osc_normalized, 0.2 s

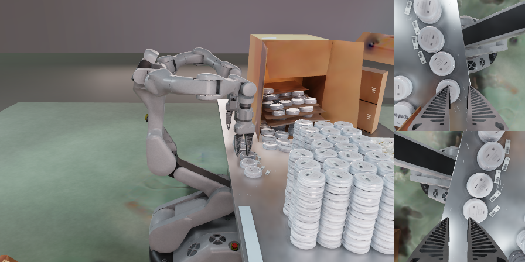R 177 -187 124, 0 0 -100, 98 21 0, 43. L 177 187 124, -1 0 -100, -98 21 1, 42. Base. Camera -97 -1728 809, 3 94 -34, 100 -3 0

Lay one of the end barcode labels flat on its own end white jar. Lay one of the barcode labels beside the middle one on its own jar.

[0.000, 0.000, 0.000, 0.000, 0.000, 0.000, 0.26, 0.000, 0.000, 0.000, 0.000, 0.000, 0.000, 0.27, 0.061, -0.007, 0.002]
